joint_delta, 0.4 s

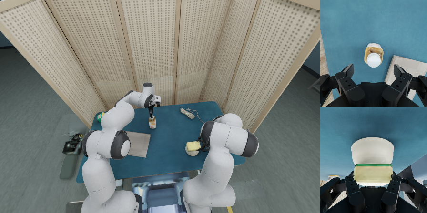R joints -9 19 -28 -138 49 106 -30, 348 -346 76, 0 79 -62, -100 0 0, 58. L joints -2 26 -22 -94 11 118 18, 627 18 228, 0 1 -100, -100 0 0, 85. Camera -50 -19 1123, 64 -4 -77, -10 -100 -3

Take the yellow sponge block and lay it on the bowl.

R501499499500499498501467 L500501500497501505500498
